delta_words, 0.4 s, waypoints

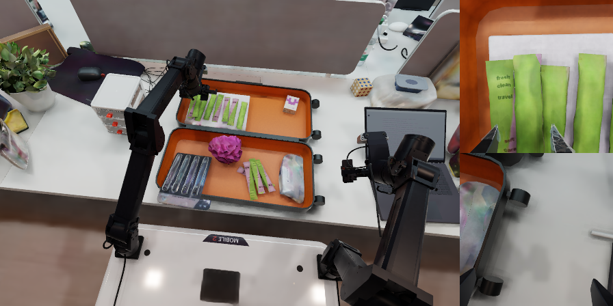R 387 655 354, -4 83 56, 100 0 7, 88. L -116 769 729, 6 92 38, 99 0 -15, 34. Camera 842, 2 85 52, 100 -2 0

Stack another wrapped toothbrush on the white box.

R tipaway 0 L right 68 up 48 near 132 tipaway 1 ccw 5
